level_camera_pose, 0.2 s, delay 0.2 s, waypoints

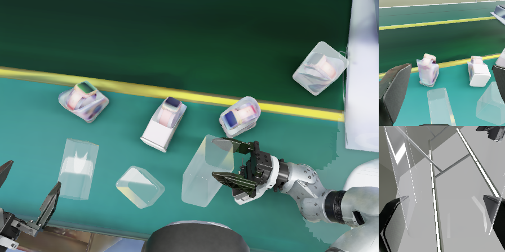R 24 711 53, -92 -30 24, -1 -61 -79, 73. L -273 620 15, 39 29 88, 92 -2 -40, 82. Camera 874, -4 99 15, 100 4 0
R506678263408470524499439421073 L432655254539529588592498460082

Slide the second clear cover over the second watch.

R507675267420463547512413452060 L432655254539529588592499460082
